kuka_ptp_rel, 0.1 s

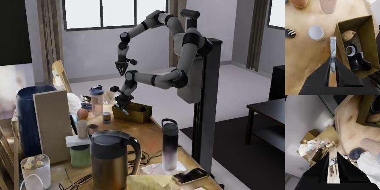R joints -64 92 -74 -104 -28 -40 -52, 306 -384 212, 0 1 -100, 66 75 1, 21. L joints -37 26 -55 -103 34 65 -18, 416 -31 102, 7 -42 -90, -89 -44 13, 13. Camera 913 1703 845, -32 -88 -34, -94 34 0

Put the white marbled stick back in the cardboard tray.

R: GRIP(21.1)
L: PTP_REL {A1 1.83, A2 -1.09, A3 0.48, A4 -1.25, A5 1.51, A6 1.23, A7 2.65}
L: GRIP(0.0)
